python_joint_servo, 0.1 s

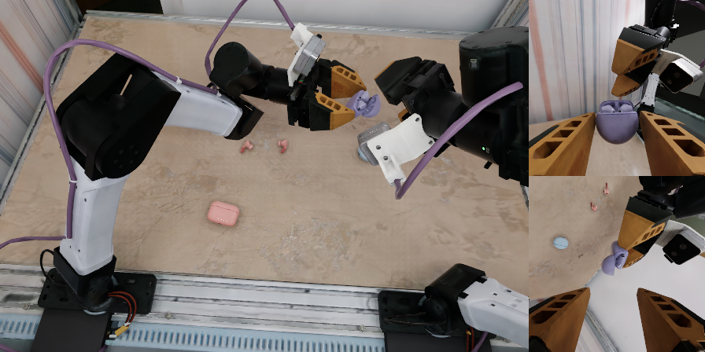R joints 37 52 66 -50 10 -111, 237 -163 313, 74 34 -58, 27 64 72, 59. L joints -39 120 69 85 69 -39, 258 -112 276, -36 -91 19, -92 38 9, 49. Camera -125 8 716, 48 1 -87, 6 -100 2
right.servo_j([0.649, 0.904, 1.148, -0.871, 0.175, -1.939])
right.gripper.move(0.059)
left.servo_j([-0.685, 2.098, 1.206, 1.483, 1.206, -0.678])
left.gripper.move(0.049)

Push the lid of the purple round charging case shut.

right.servo_j([0.654, 0.902, 1.124, -0.814, 0.151, -1.896])
left.servo_j([-0.683, 2.089, 1.205, 1.485, 1.212, -0.690])
left.gripper.move(0.045)
